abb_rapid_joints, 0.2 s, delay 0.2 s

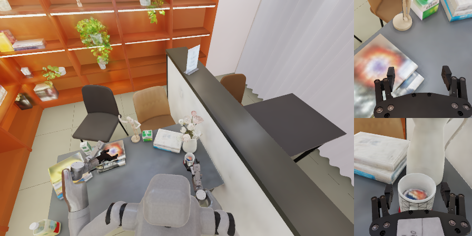R joints -26 32 -27 -132 15 13 -27, 391 -122 146, 97 21 -16, 22 -98 4, 70. L joints 24 44 -54 -118 -16 57 -67, 366 436 232, 76 -29 -59, -36 -93 -2, 70. Camera -97 -16 1176, 66 2 -75, 7 -100 3
T_ROB_R: MoveAbsJ [-25.8,31.7,-26.6,-132.3,15.2,13.1,-27.3], vmax, fine, tool0;
T_ROB_R: g_MoveTo 69.8;
T_ROB_L: MoveAbsJ [23.6,44.0,-54.3,-117.8,-15.9,57.2,-67.0], vmax, fine, tool0;
T_ROB_L: g_MoveTo 69.8;

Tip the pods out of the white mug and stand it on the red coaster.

T_ROB_R: MoveAbsJ [-29.0,33.2,-29.5,-133.2,15.3,9.5,-31.2], vmax, fine, tool0;
